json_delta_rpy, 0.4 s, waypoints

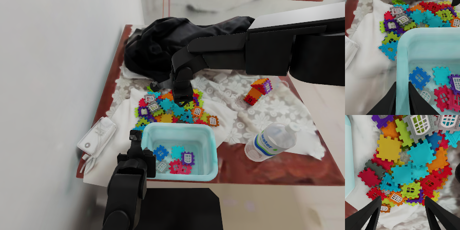R 572 -10 119, 1 0 -100, 98 17 1, 64. L 362 114 120, 70 -3 -71, -4 -100 0, 16. Base. Camera 216 25 609, 50 -1 -87, 0 -100 1

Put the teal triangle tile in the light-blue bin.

{"right": {"position": {"x": 1.0, "y": 4.0, "z": -47.8}, "rotation": {"roll": 0.9, "pitch": 0.2, "yaw": 0.5}, "grip": 0.65}, "left": {"rotation": {"roll": -0.1, "pitch": 0.0, "yaw": 0.0}, "grip": 0.11}}
